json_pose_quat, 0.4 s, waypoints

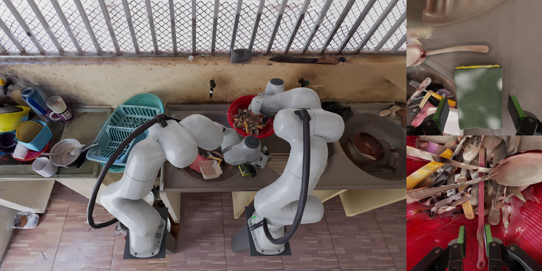R 580 -378 72, -4 -6 -100, 90 -43 -1, 30. L 294 -249 20, 4 -15 -99, -96 -28 0, 88. Camera -194 43 1217, 51 -2 -86, -2 -100 2
{"right": {"position": [0.580, -0.378, 0.072], "rotation": [0.013, 0.845, 0.534, -0.033], "gripper": 0.030}, "left": {"position": [0.294, -0.249, 0.020], "rotation": [0.046, 0.796, -0.600, 0.062], "gripper": 0.088}}

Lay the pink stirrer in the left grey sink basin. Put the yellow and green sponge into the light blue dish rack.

{"right": {"position": [0.587, -0.382, 0.063], "rotation": [0.017, 0.849, 0.528, -0.032], "gripper": 0.029}, "left": {"position": [0.294, -0.253, 0.015], "rotation": [0.052, 0.796, -0.599, 0.066]}}
